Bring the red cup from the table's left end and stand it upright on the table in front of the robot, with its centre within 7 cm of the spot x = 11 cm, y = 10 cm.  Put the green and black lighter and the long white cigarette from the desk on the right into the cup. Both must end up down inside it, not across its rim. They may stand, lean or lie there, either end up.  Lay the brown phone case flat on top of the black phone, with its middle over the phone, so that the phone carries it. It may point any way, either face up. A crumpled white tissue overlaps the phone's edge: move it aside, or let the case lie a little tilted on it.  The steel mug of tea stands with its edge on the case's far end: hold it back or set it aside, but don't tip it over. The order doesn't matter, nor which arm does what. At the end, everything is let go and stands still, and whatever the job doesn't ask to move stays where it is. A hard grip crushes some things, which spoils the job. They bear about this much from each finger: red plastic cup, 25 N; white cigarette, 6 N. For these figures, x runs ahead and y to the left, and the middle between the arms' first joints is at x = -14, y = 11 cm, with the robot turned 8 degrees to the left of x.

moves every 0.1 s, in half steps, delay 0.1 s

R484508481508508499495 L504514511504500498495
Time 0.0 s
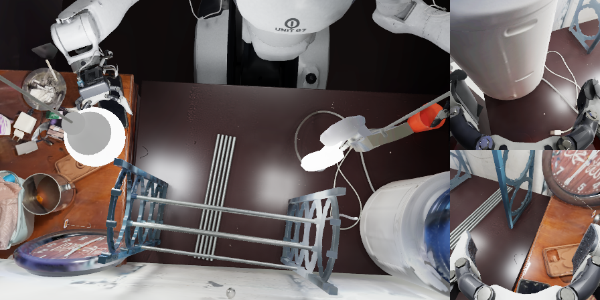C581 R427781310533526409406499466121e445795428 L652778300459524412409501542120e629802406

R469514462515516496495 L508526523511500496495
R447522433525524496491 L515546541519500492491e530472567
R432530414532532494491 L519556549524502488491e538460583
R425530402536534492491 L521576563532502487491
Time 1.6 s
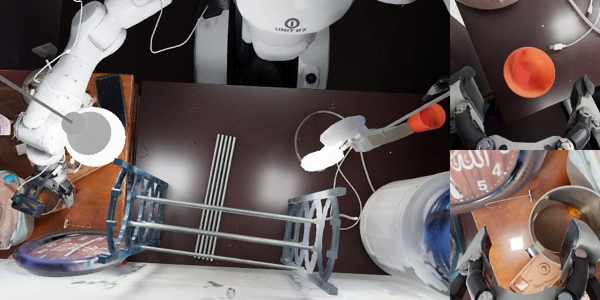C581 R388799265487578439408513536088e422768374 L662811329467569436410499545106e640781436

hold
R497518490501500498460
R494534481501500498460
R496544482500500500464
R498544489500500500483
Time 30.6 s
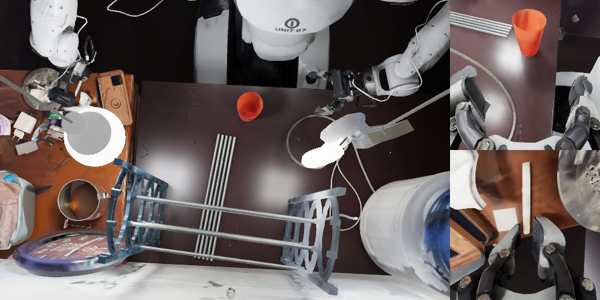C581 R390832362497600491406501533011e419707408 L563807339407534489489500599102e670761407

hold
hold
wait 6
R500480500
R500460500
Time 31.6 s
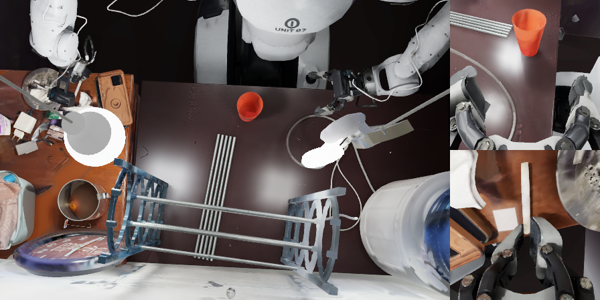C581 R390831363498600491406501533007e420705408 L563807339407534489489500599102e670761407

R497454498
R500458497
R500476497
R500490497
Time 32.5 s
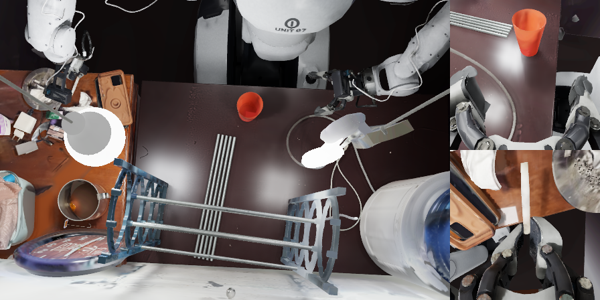C581 R394822360497600491407500536007e424700410 L563807339407534489489500599102e670761407

R595464439496512502500
R614460427496512499500
R616458427494512501500
R621458428496510499500
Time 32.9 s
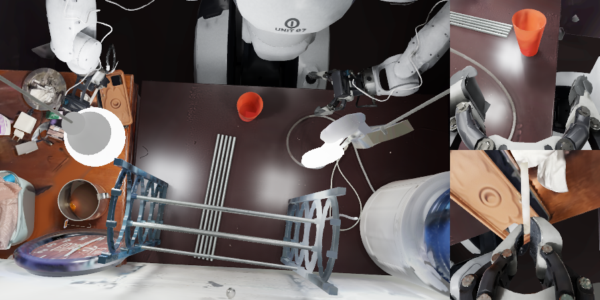C581 R414814348494599490411499546007e424698409 L563807339407534489489500599102e670761407

R624460430497510498500
R630464439502512494500
R635468446506512489500
R640474459512510484500
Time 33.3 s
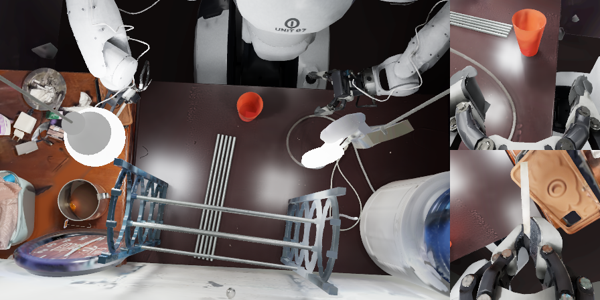C581 R438807336495600492417501556007e422702403 L563807339407534489489500599102e670761407

R643478469517510480500e494516408
R643484482522512477500e527474393
R634490490528512476500
R634496505533512472500
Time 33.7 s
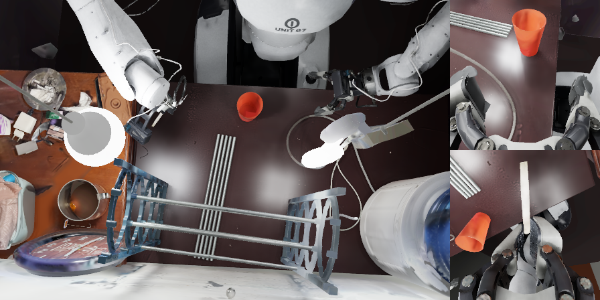C581 R468802333513599508424505565007e423703386 L563807339407534489489500599102e670761407

R634500510535512469500e551480401
R630504519537510467500e558482406
R622506523539510467500
R623506526541510465500
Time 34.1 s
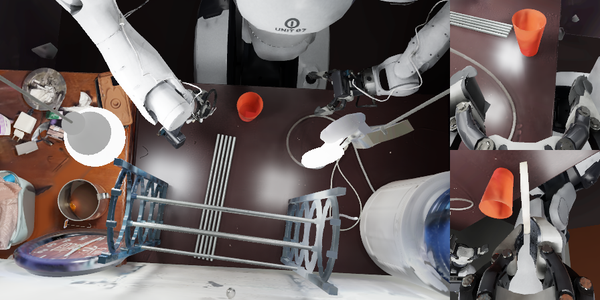C581 R496801337538587530431505572007e433701367 L563807339407534489489500599102e670761407

R624506525539512464500e554518418
R615506526535510466500e560518422
R603508526533508472500
R578506518525506479500
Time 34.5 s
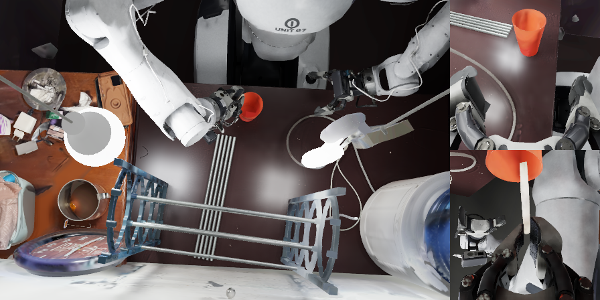C581 R520800342561565546438502579007e441705353 L563807339407534489489500599102e670761407

R555506513518504486500
R526504505508502493500e522504481
R507502500e516494492
R497502498
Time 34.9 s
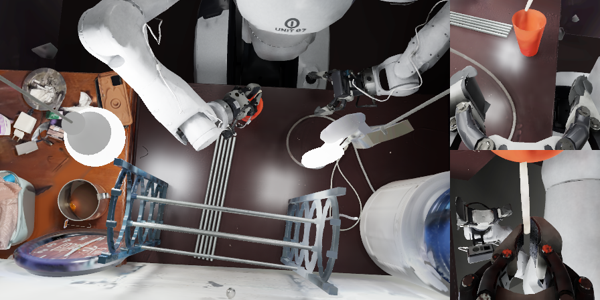C581 R527801343565557550439500580007e446709347 L563807339407534489489500599102e670761407

R497502498
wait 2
R498520499
R500540500
R499568502
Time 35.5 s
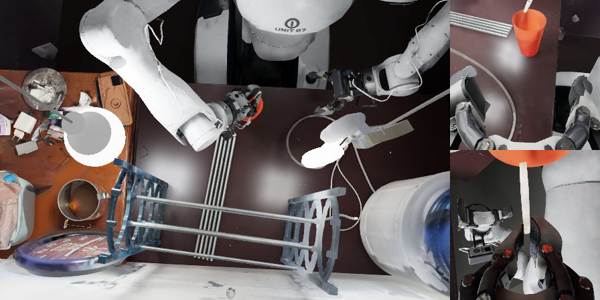C581 R527804343566557549440501580007e447711346 L563807339407534489489500599102e670761407

R500582503
R499582504
R499574504
R499556502
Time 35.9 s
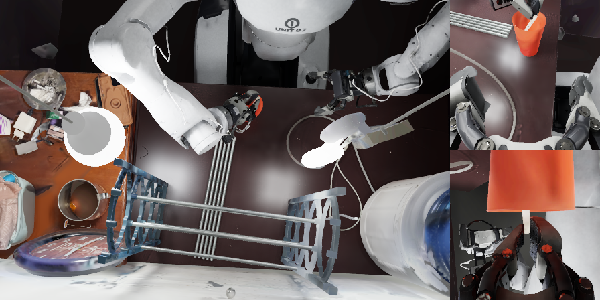C581 R528819343566557549440501580007e449720341 L563807339407534489489500599102e670761407

R499542504
R500522503
R499508502
R498502499500500500508
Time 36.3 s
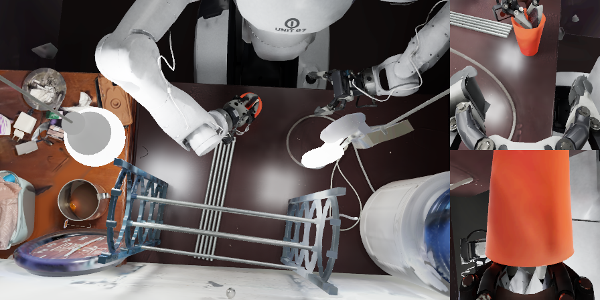C581 R528824343565557549440500580007e450724338 L563807339407534489489500599102e670761407

R499502502500500500508
R499502502500500500505
hold
hold
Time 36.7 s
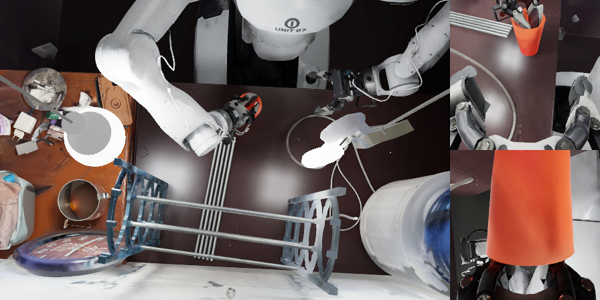C581 R528824343566557549440500580012e450724338 L563807339407534489489500599102e670761407

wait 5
R499500502500500500496
R499496502
R499482502
R500466500
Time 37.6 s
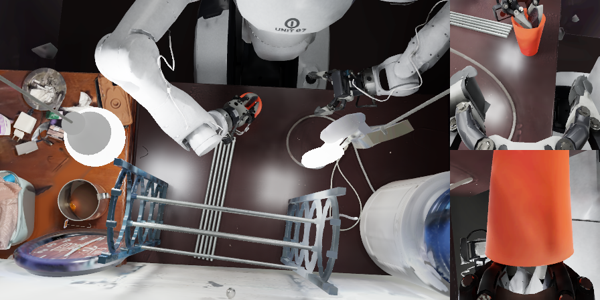C581 R527823343565557550439500580007e450723339 L563807339407534489489500599102e670761407

R500448497
R500436497
R500500500
R500500500
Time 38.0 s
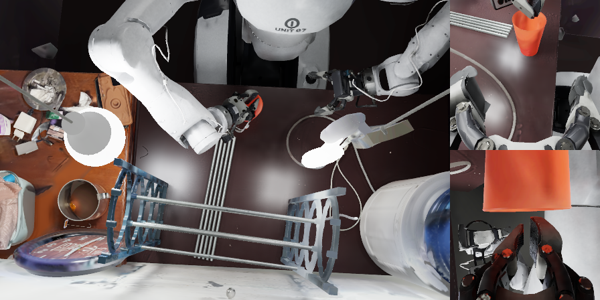C581 R527816343566557549440501580007e448718341 L563807339407534489489500599102e670761407

R498496506
R502486497
R503494500
R503496500
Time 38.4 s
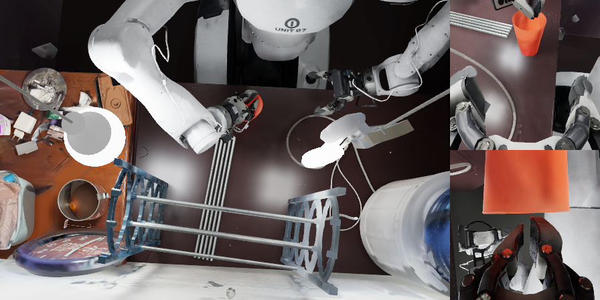C581 R527816343565558549440500580007e447716343 L563807339407534489489500599102e670761407

R492474497500500503500
R482450494499502504500
R439456482490510520506
R401472476484516535506
R380478471478520543509
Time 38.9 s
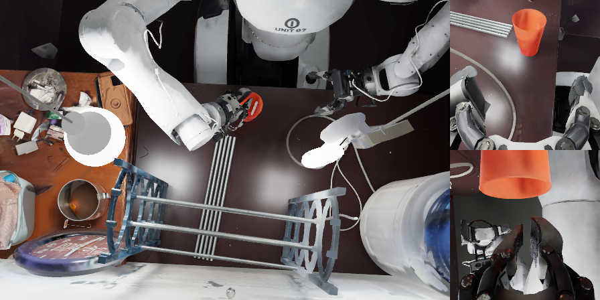C581 R515810341559569543444496583011e445707350 L563807339407534489489500599102e670761407

R375478470477520545506e503404580
R373478470478520546509e523408577
R370480471477520548507
R369480472478522546509
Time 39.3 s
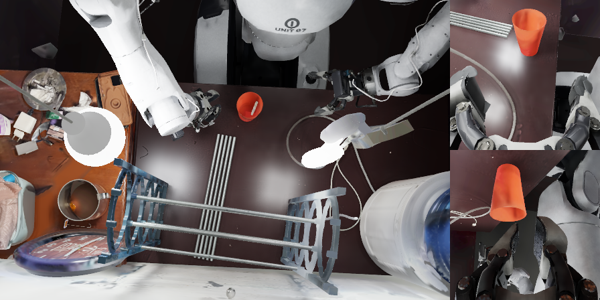C581 R490807335537590523458493591022e446690364 L563807339407534489489500599102e670761407

R367482474480522547506
R363484476481520548500e558448536
R363488480484520548500e563458522
R356492486489520549500
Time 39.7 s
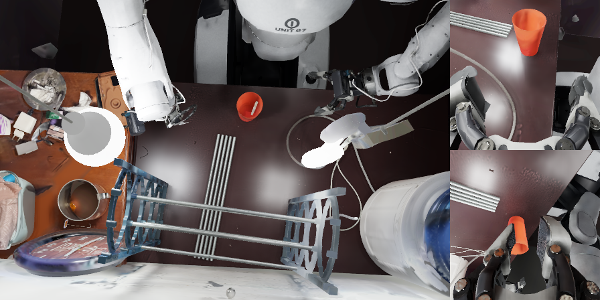C581 R463805330507600507474495597027e453681372 L563807339407534489489500599102e670761407

R357496488490518547500
R357502491493516547500
R358508497497516548500
R359514502501516546511
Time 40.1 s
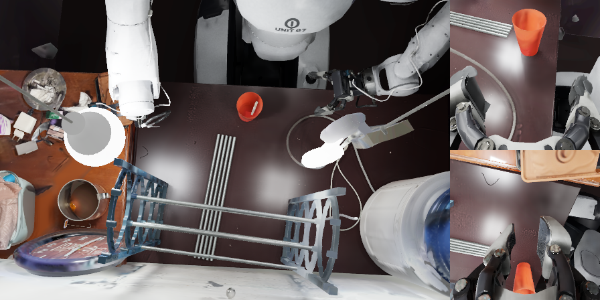C581 R434805328474596503488494599027e460680369 L563807339407534489489500599102e670761407

R358518507503516542511
R360522511506516542507
R360524511509516542500
R370524511509516539500e476564438
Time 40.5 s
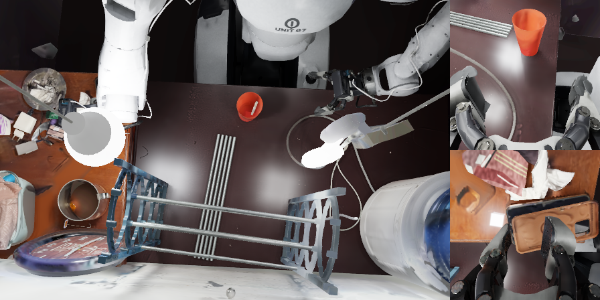C581 R405809329447584510502489599038e460688358 L563807339407534489489500599102e670761407

R377524511507514538500e468568446
R411520509504510525500
R438514506504508518500
R468506503501504508500
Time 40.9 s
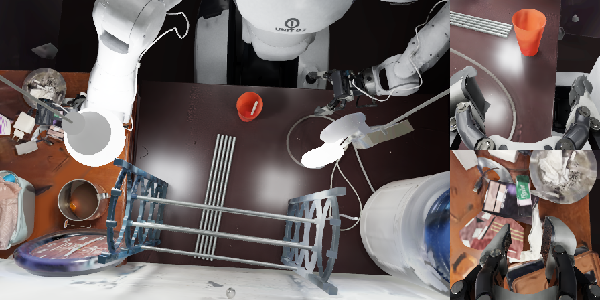C581 R386812330432571517512487599038e457697349 L563807339407534489489500599102e670761407

R490504503
hold
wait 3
R488514489503500500500
R477530478506502499500
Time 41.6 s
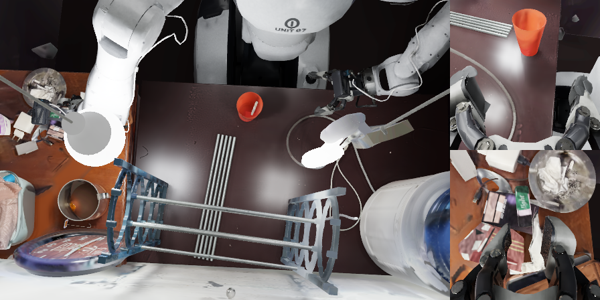C581 R384813330431570518512487598038e456701347 L563807339407534489489500599102e670761407

R473536473
R476534472506500499500
R485530484
R493526492
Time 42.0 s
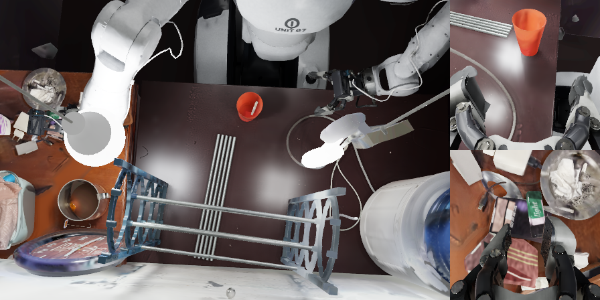C581 R379819325432570521513483598038e453708344 L563807339407534489489500599102e670761407

R502516511
R502506521
R501502533
R498498536
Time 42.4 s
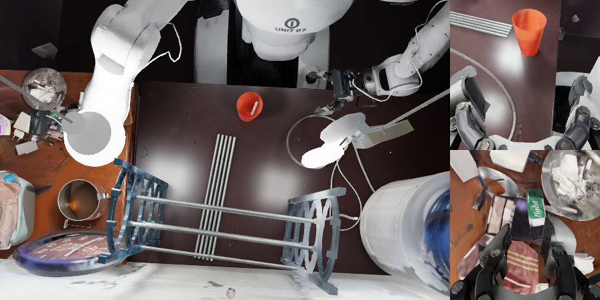C581 R380821329432570521512483598038e452709343 L563807339407534489489500599102e670761407

R501498523
R500498507
hold
hold
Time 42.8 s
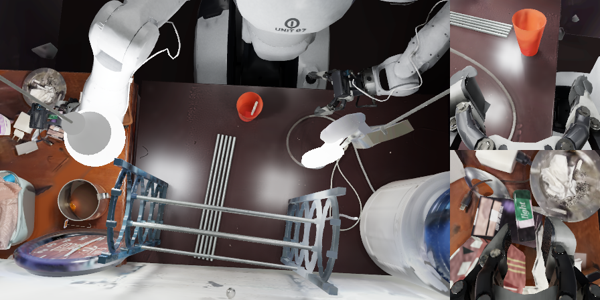C581 R380821331432570521513483598038e452708344 L563807339407534489489500599102e670761407

R500504500
R499510502
R499512502
R500512500
R501512498
R501512498
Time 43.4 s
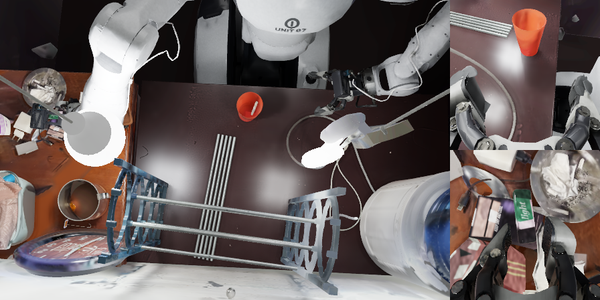C581 R379824332432570521513483598038e452710343 L563807339407534489489500599102e670761407

R500510500
R500506500
hold
hold
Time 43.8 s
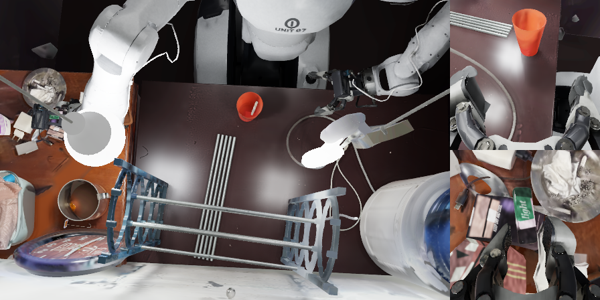C581 R380825332432570521513483598038e451711343 L563807339407534489489500599102e670761407

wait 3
R500500497500500500472
R500500500500500500472
R500500500500500500482
R502500501500500500488
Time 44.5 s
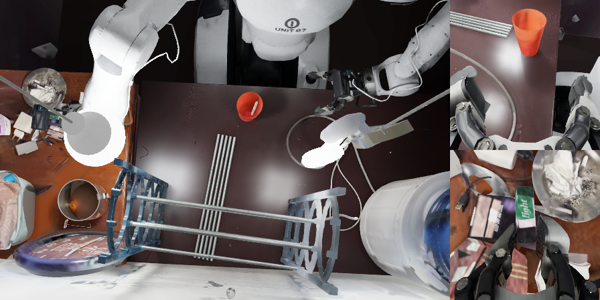C581 R379825331432570521513483598023e451711343 L563807339407534489489500599102e670761407

R500500500500500500488
R500500500500500500488
R501476498
R500450497
R498440493
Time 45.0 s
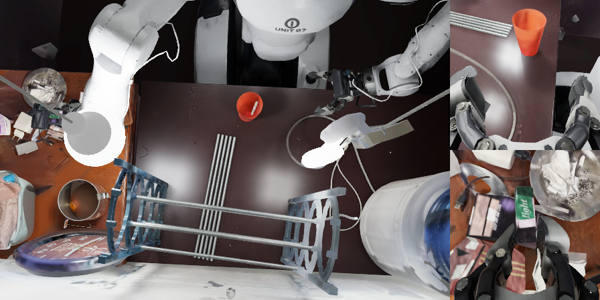C581 R380821332432570522513483598023e452708344 L563807339407534489489500599102e670761407

R498444493
R498468496
R498486496
hold
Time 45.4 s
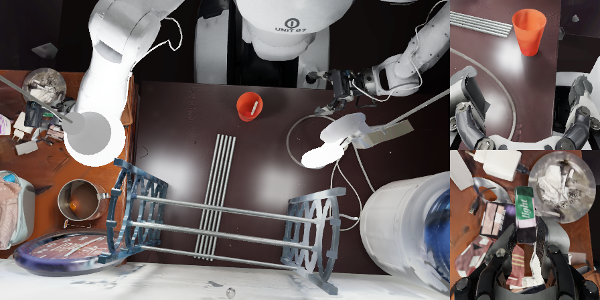C581 R380814331432570521513483598023e454702347 L563807339407534489489500599102e670761407

hold
R524494498499496494490
R550490497497494488490
R588482493494488478490
R613478489493484472490
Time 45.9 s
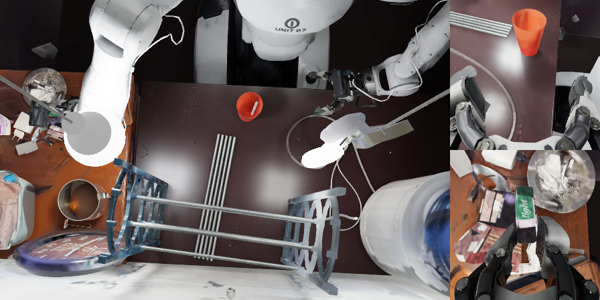C581 R389813331437576517507484598023e455697351 L563807339407534489489500599102e670761407

R630474487491482468490
R635472486492482467490e504436572
R637472487492482467490e497444575
R640476486492482464490
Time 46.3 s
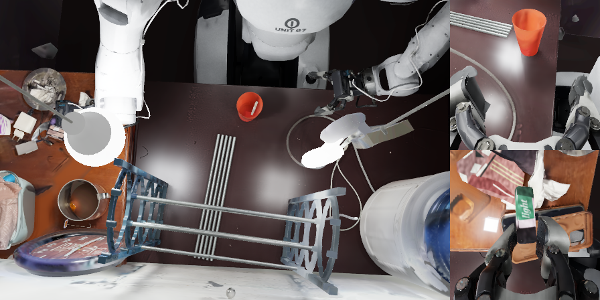C581 R415808329455589507492488599023e458685362 L563807339407534489489500599102e670761407

R639478494495480466490
R637480497497480468490
R639482501500482470490
R638484502501482471490
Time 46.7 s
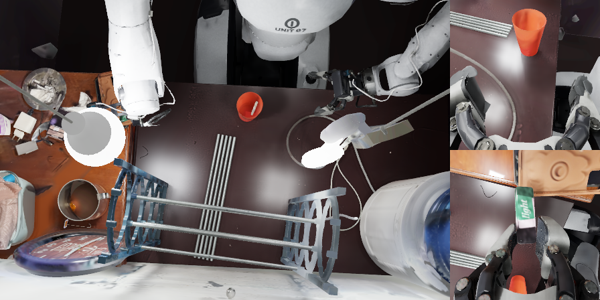C581 R443805329477597501478493597023e458679372 L563807339407534489489500599102e670761407

R638490508504482471490
R639492511507482470490
R639496514510480473490
R638498515510480473490
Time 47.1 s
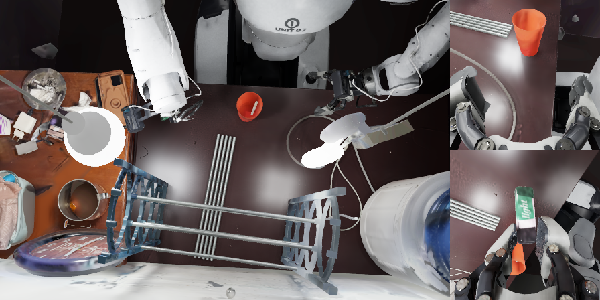C581 R471803331497600504465495593023e460678373 L563807339407534489489500599102e670761407

R638502522513480475490
R635504526515480476490e534508461
R637506524515480476490
R635506523515480476490
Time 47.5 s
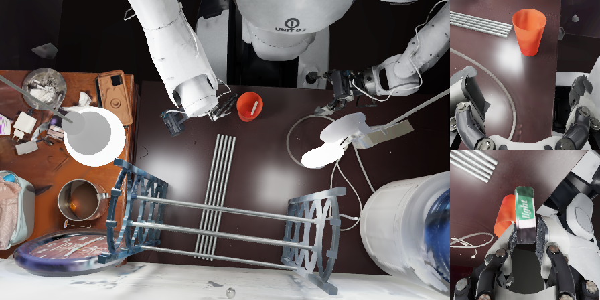C581 R499803336514598515452493587023e465679367 L563807339407534489489500599102e670761407

R628506523515482479490
R619506521514484481490
R588504516509486484490
R562502511507490488490
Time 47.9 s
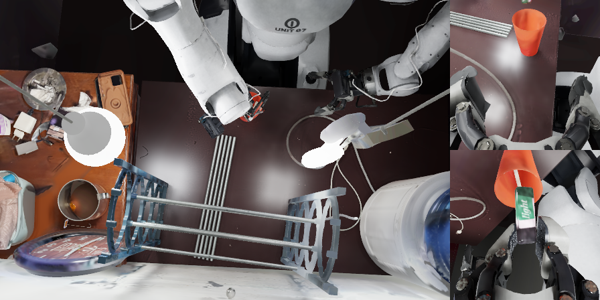C581 R522804340525593526441493581023e471683359 L563807339407534489489500599102e670761407

R529502504504496495490e523504489
R510502500e520498500
hold
hold
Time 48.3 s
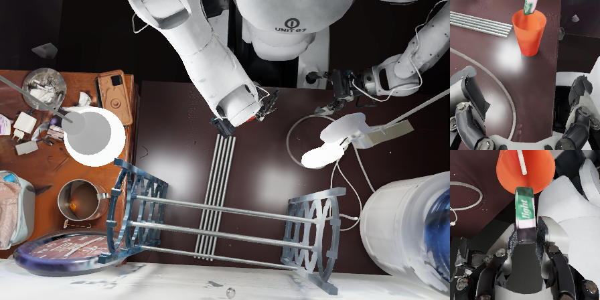C581 R525804341526592528440493579023e474685356 L563807339407534489489500599102e670761407

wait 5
R500528500
R499556502
R495584506
R495596506
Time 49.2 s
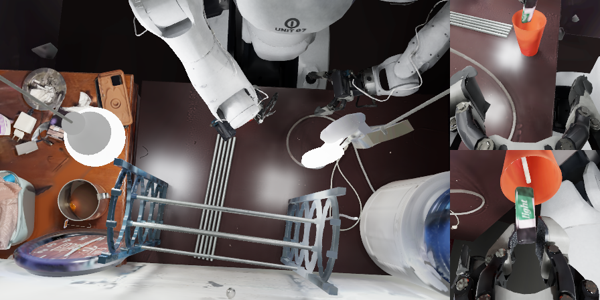C581 R526813340527593527440495580023e476689351 L563807339407534489489500599102e670761407

R495580506
R495560506
R498530503
R498512503
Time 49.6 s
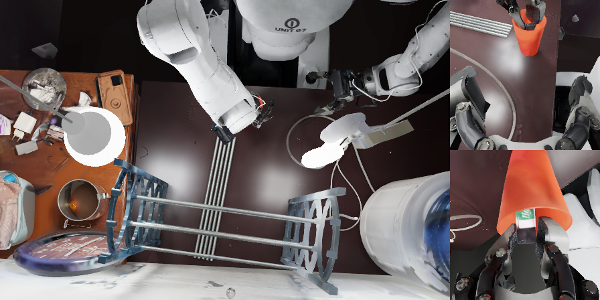C581 R525825340526592528440493580023e478696344 L563807339407534489489500599102e670761407

R499502502500500500514
hold
hold
R498502503500498500493
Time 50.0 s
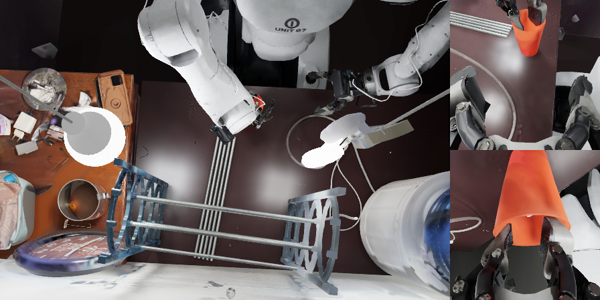C581 R525825340527592527440494580034e478697344 L563807339407534489489500599102e670761407

R499502502500498500492
R499500502500500500494
hold
hold
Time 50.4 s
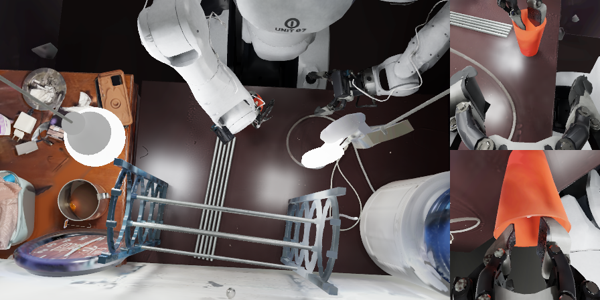C581 R525825341526592528440493579027e478696344 L563807339407534489489500599102e670761407

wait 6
R500476500
R500450500
R479424495494502505509
R453412493489506512509
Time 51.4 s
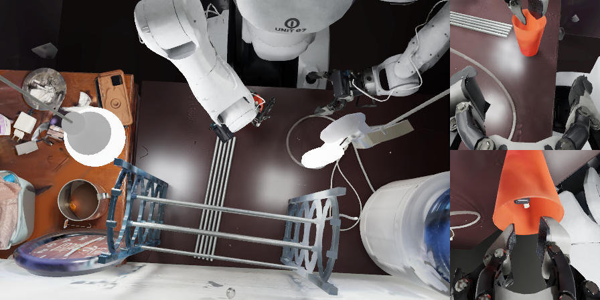C581 R523817341525593527440493580029e476690350 L563807339407534489489500599102e670761407

R411424489478510519527
R382442485471512526522e464432603
R378452489474512528514
R390454491477512525500
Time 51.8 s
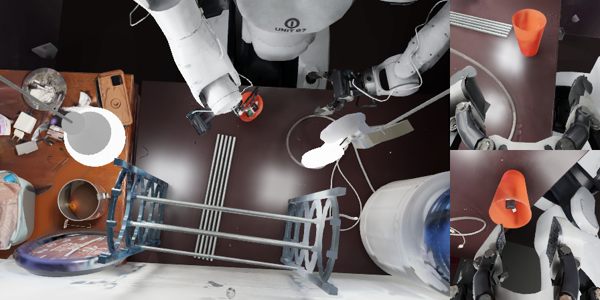C581 R502805338510599510447497585055e471678367 L563807339407534489489500599102e670761407

R416464492481508518524
R442474494486506512524
R472488497492502507515
R490496500
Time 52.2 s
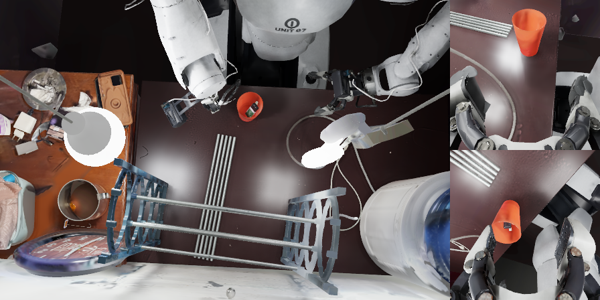C581 R490800337501600500451501587079e469673378 L563807339407534489489500599102e670761407

hold
hold
hold
hold
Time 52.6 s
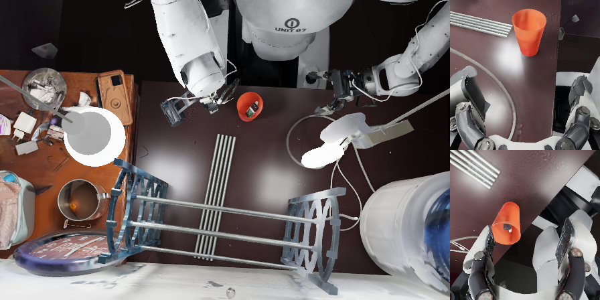C581 R490800337501600500451501587079e469673379 L563807339407534489489500599102e670761407

hold
hold
hold
hold
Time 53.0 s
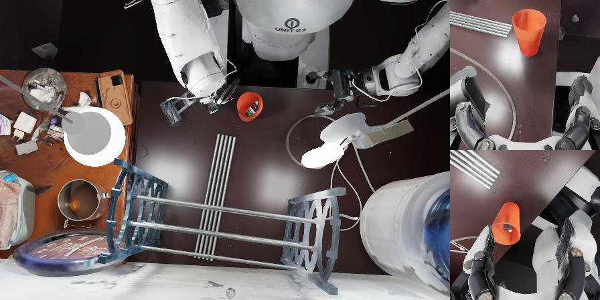C581 R490800337500600500451501587079e469673379 L563807339407534489489500599102e670761407

hold
hold
hold
hold
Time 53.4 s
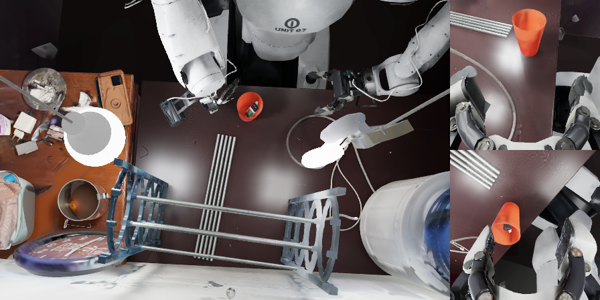C581 R490800337500600500451501587079e469673379 L563807339407534489489500599102e670761407

hold
hold
hold
hold
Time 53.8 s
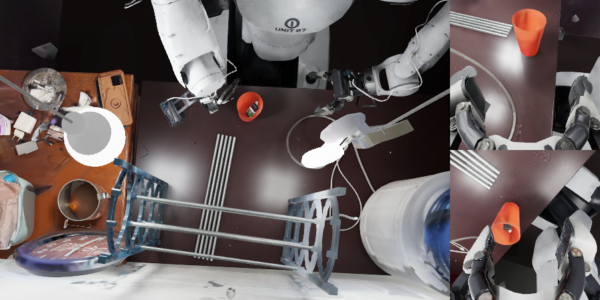C581 R490800337500600500451501587079e469673379 L563807339407534489489500599102e670761407

done
